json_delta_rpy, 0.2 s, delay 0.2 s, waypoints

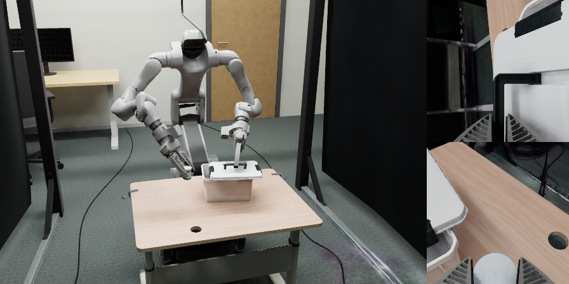R 564 -143 180, 45 49 -75, 74 -68 1, 47. L 555 84 187, 77 -33 -55, -55 10 -83, 13. Camera 2142 -414 904, -91 22 -34, 24 97 0

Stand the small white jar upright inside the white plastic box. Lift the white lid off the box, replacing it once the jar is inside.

{"right": {"position": {"x": -10.6, "y": 28.7, "z": 3.8}, "rotation": {"roll": 0.0, "pitch": -0.1, "yaw": 0.2}, "grip": 0.02}, "left": {"position": {"x": 9.4, "y": 60.1, "z": 38.2}, "rotation": {"roll": -0.4, "pitch": -1.3, "yaw": -0.4}, "grip": 0.00}}
